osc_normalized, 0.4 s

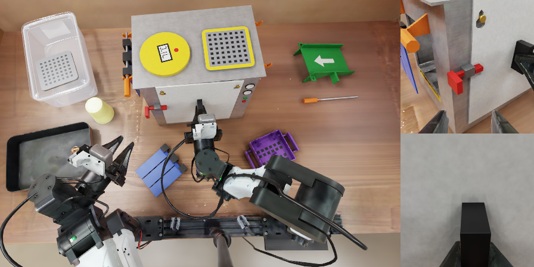R 327 31 162, 100 9 -1, 9 -100 -4, 14. L 213 219 230, 85 -49 -17, -50 -86 0, 30. Camera 64 30 783, 30 0 -96, -2 -100 -1

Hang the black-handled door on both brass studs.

[0.000, -0.003, 0.006, 0.005, 0.000, 0.000, 1.00, 0.000, 0.000, 0.000, 0.000, 0.000, 0.000, 0.37]
